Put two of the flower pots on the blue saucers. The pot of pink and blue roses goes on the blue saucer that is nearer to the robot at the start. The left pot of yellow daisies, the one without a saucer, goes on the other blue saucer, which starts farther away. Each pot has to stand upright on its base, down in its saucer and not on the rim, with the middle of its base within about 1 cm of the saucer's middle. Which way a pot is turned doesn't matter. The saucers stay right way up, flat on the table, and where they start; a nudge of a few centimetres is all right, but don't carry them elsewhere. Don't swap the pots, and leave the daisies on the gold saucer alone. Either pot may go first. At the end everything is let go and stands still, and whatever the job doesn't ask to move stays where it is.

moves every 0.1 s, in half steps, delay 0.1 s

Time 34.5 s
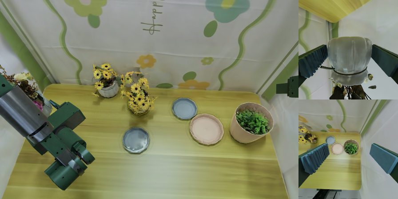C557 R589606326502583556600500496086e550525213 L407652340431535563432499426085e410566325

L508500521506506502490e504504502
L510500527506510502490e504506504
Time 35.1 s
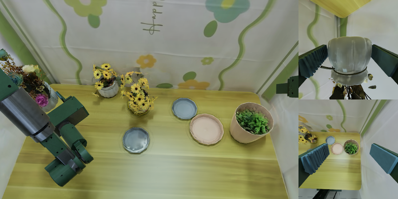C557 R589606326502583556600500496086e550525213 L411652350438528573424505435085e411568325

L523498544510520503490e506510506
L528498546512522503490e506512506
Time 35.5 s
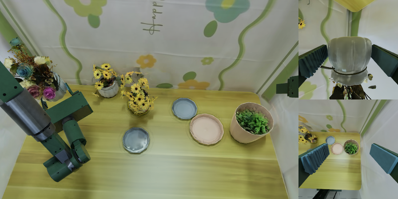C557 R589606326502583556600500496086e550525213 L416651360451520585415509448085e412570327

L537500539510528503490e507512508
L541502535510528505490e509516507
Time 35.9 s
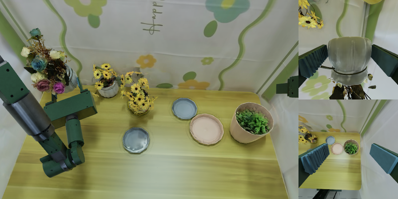C557 R589606326502583556600500496086e550525213 L425651368470512595406509469085e413573328

L546508521508534505490e507514508
L547512512506534506490e507516508
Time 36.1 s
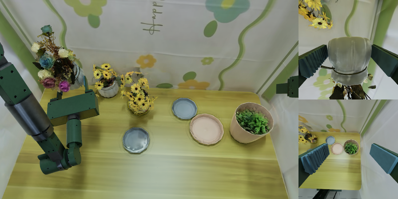C557 R589606326502583556600500496086e550525213 L430652371482508598402508481085e414574329

L550514504504534506490e505516508
L548516498502534506490e505516508
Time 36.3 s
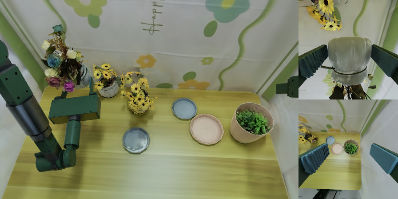C557 R589606326502583556600500496086e550525213 L435653372495505600400506494085e415576330

L547520490503534508490e507516508
L545522482500534506490e507518508
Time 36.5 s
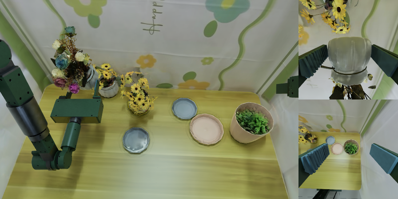C557 R589606326502583556600500496086e550525213 L441655372508504600400504508085e415578331

L542526477498536506490e505516508
L540528471498534506490e505518508
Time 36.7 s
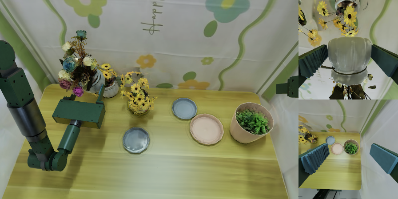C557 R589606326502583556600500496086e550525213 L446658370521505598402501521085e416580331

L537528465496532506490e505518508
L533530459494532506490e502516506
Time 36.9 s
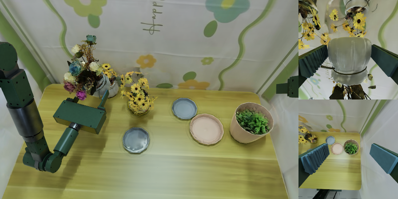C557 R589606326502583556600500496086e550525213 L450661366533506594406499533085e417581332

L527530456494532504490e504516506
L525528454494530502490e504516506
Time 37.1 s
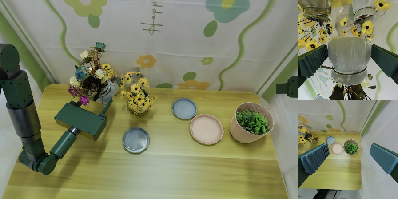C557 R589606326502583556600500496086e550525213 L453664362545508589411498545085e417583333

L520526452494528504490e502514506
L516524451492526505490e502512504
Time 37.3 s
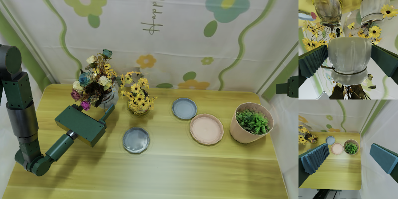C557 R589606326502583556600500496086e550525213 L456667357554511583416497555085e417585333

L510522453492524503490e502510504
L508520453492522503490e500512504
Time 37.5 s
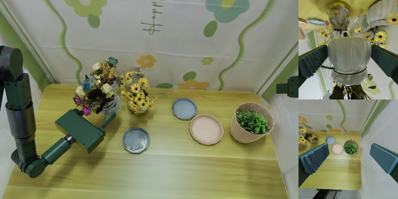C557 R589606326502583556600500496086e550525213 L458669351562514577422498563085e418586334

L507518455492520503490e500510504
L505516460494518502490e502510504
